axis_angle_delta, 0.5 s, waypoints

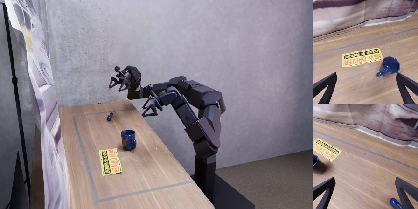R 585 -223 279, 79 27 -55, 32 -95 0, 99. L 586 228 280, 76 -36 -54, -43 -90 0, 99. Base. Camera 1186 1540 840, -43 -84 -34, -89 46 0

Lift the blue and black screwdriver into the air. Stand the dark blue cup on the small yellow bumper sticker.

right position: 0.0 0.0 0.0
left position: 0.0 0.0 0.0; rotation: -0.39 -0.05 -0.92 0.1
base: 2.4 0.1 0.2
